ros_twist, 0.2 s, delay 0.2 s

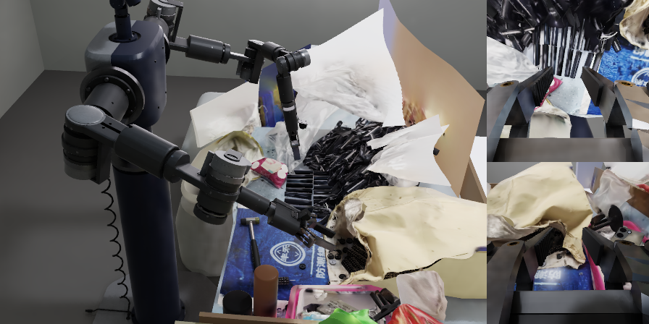R 617 -269 177, 88 -1 -48, -2 -100 -1, 45. L 506 189 166, 19 -2 -98, 14 -99 4, 45. Camera 502 -1497 1273, -9 82 -56, 99 11 0

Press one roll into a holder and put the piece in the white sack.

right_twist: {linear: {x: 0.117, y: 0.042, z: -0.143}, angular: {x: -0.04, y: -0.10, z: -0.01}}
right_gripper: {position: 0.031}
left_twist: {linear: {x: 0.041, y: -0.176, z: -0.153}, angular: {x: 0.04, y: 0.05, z: -0.40}}
left_gripper: {position: 0.033}
